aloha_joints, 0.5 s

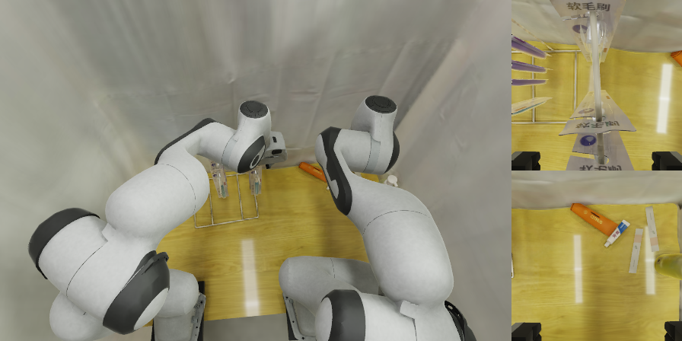R joints -7 -36 -11 -152 -8 116 31, 329 -348 347, -2 -1 -100, 3 -100 0, 78. L joints -7 -12 -30 -137 -8 125 6, 364 -60 306, -2 0 -100, 11 -99 0, 74. Camera -91 -42 1126, 48 -2 -88, -5 -100 -1
[-0.131, -0.210, -0.529, -2.388, -0.142, 2.182, 0.108, 0.94, -0.126, -0.627, -0.198, -2.657, -0.140, 2.019, 0.540, 1.00]

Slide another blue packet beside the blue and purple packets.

[-0.131, -0.200, -0.527, -2.374, -0.139, 2.178, 0.104, 0.94, -0.126, -0.627, -0.198, -2.657, -0.140, 2.019, 0.540, 1.00]
